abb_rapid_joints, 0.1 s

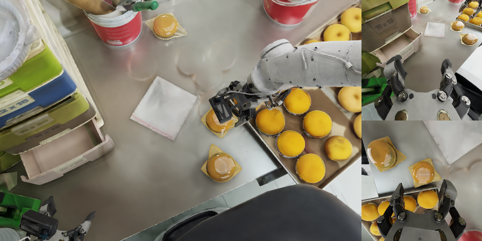R joints -143 58 103 -92 -24 -32 -8, 409 -231 84, 1 43 -90, 100 0 1, 94. L joints 125 -55 -111 -127 52 -36 -19, 329 247 178, 68 -62 -40, -67 -74 -1, 91. Camera 197 23 1001, 26 -12 -96, -42 -91 0
T_ROB_R: MoveAbsJ [-143.0,57.7,102.8,-91.9,-23.7,-31.8,-8.2], vmax, fine, tool0;
T_ROB_R: g_MoveTo 93.7;
T_ROB_L: MoveAbsJ [125.1,-55.1,-110.7,-126.8,52.5,-36.5,-19.4], vmax, fine, tool0;
T_ROB_L: g_MoveTo 91.0;

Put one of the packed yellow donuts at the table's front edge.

T_ROB_R: MoveAbsJ [-145.1,60.5,104.5,-89.7,-26.1,-33.7,-9.6], vmax, fine, tool0;
T_ROB_R: g_MoveTo 94.5;
